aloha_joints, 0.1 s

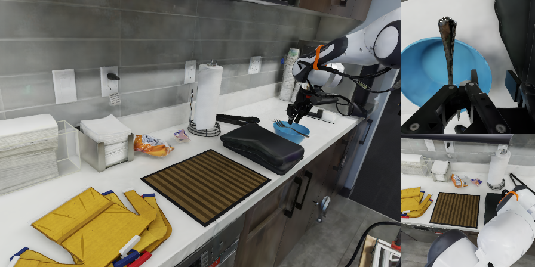R joints -51 33 2 -89 6 134 -30, 503 -556 133, 18 -10 -98, 40 92 -2, 40. Camera 181 638 538, 52 -75 -41, -79 -60 11
[-0.882, 0.572, 0.036, -1.561, 0.099, 2.342, -0.516, 0.45]

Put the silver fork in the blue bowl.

[-0.942, 0.807, 0.052, -1.205, 0.118, 2.217, -0.587, 0.45]
